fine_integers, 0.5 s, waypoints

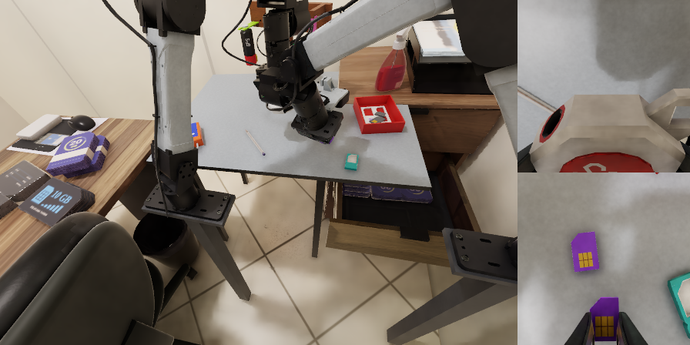R 240 27 39, 39 -23 -89, -42 -91 6, 17. L 300 148 105, -19 -5 -98, -5 -100 6, 72. Camera -241 4 438, 62 29 -73, 28 -95 -14
23985,2724,3949,28525,-6070,6590,1707,30042,14769,10525,30740,-894,-2955,7192

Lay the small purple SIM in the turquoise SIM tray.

17979,1927,7223,29807,-4673,7097,1165,29957,14861,10512,30653,-876,-3064,3060
